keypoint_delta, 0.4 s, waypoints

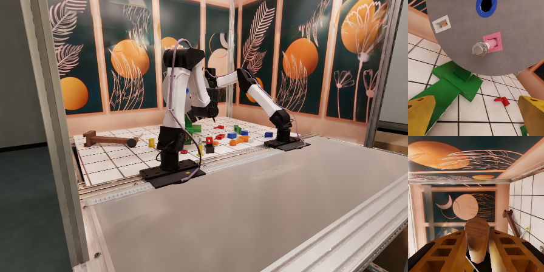R -130 53 1445, -97 0 -25, 0 100 0, 22. L -25 173 1147, -34 11 94, 81 -47 35, 93. Camera 328, 0 26 96, 100 0 0

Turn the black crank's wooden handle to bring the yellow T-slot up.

R531486503501508498502499497 L500500500503498502496502498
